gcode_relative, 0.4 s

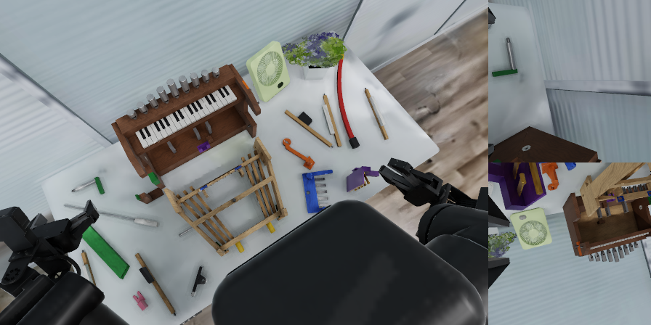R 134 -413 164, 94 35 -1, 9 -23 97, 32. L 462 335 213, 78 -22 -59, -26 -96 1, 107. Camera 163 28 848, 26 -16 -95, -52 -85 0

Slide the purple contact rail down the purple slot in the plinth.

T1 G91 G1 X-31.5 Y-17.3 Z-26.6 A-7.8 B-2.9 C2.6 S32.1
